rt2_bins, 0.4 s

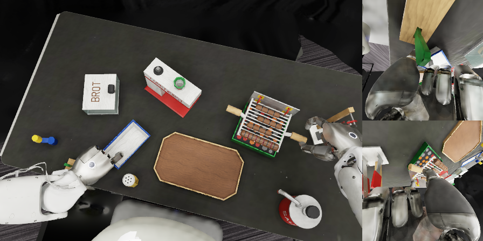R 539 -254 138, 4 34 -94, -99 11 0, 41, tips -45 -76 201, -41 -125 201, -17 -80 100, 3 -81 93, 21 -87 83. L 295 282 23, 30 3 -95, 91 -31 28, 31, tips -35 84 198, -35 124 199, -12 80 100, 8 81 93, 26 87 83. Camera 251 30 972, 25 9 -96, 33 -95 0

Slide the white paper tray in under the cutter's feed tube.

0 128 128 128 128 128 128 136 128 128 128 128 128 128 128 128 128 128 128 128 128 128 128 128 128 128 128 127 128 255 134 139 122 133 113 122 128 128 128 128 128 128 128 128 128
